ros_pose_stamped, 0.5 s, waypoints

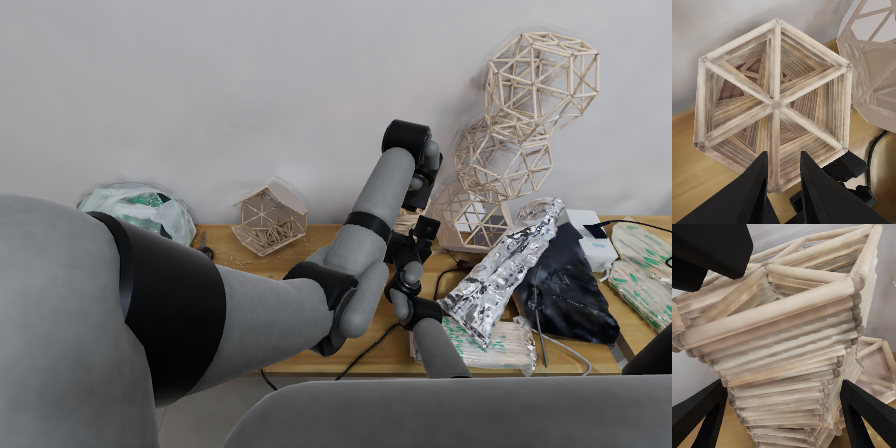R 602 -96 79, 99 2 -10, -2 -93 -38, 72. L 597 -99 165, 40 -20 -89, -44 -90 0, 20. Base. Camera 63 63 658, 69 -1 -72, -2 -100 0
right_pose: {position: {x: 0.6019, y: -0.0963, z: 0.0788}, orientation: {x: -0.730, y: 0.136, z: -0.656, w: 0.137}}
right_gripper: {position: 0.0719}
left_pose: {position: {x: 0.5970, y: -0.0988, z: 0.1645}, orientation: {x: 0.947, y: -0.222, z: 0.226, w: 0.055}}
left_gripper: {position: 0.0203}
base: {forward: 0.0000, left: 0.0000, turn_left: 0.000}

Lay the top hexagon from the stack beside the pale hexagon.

right_pose: {position: {x: 0.6020, y: -0.0962, z: 0.0788}, orientation: {x: -0.730, y: 0.136, z: -0.656, w: 0.138}}
right_gripper: {position: 0.0686}
left_pose: {position: {x: 0.6011, y: -0.1005, z: 0.1716}, orientation: {x: 0.945, y: -0.222, z: 0.235, w: 0.055}}
left_gripper: {position: 0.0198}
base: {forward: -0.0001, left: 0.0001, turn_left: 0.000}
